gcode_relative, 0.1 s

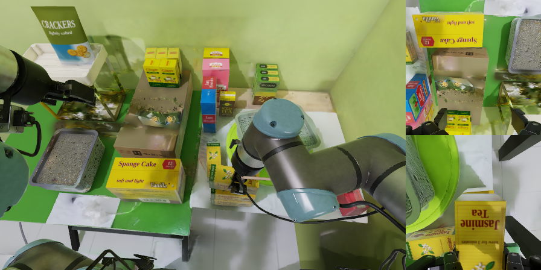R 293 -16 183, 1 17 -99, -99 12 1, 50. L 375 360 419, 45 0 -89, 0 100 0, 87. Camera 73 37 771, 53 6 -85, 5 -100 -4

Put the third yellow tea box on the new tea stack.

T1 G91 G1 X-1.1 Y-0.3 Z0.0 A0.0 B-0.1 C0.5 S49.8
